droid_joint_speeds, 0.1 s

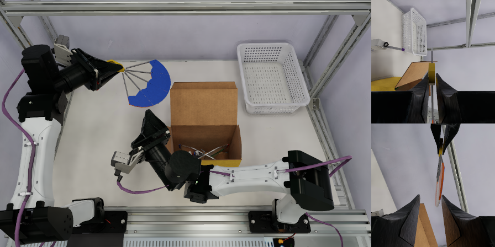R joints 82 94 62 46 44 -88, 204 110 364, 79 59 17, -1 -28 96, 33. L joints 5 69 80 -27 42 -63, 336 197 416, 77 -59 -21, -1 -35 94, 8. Camera -167 1 954, 51 1 -86, 0 -100 -1

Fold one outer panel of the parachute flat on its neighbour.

[0.01, 0.03, 0.02, 0.03, 0.06, -0.03, 0.61, 0.00, 0.00, 0.00, 0.00, 0.00, 0.00, 1.00]
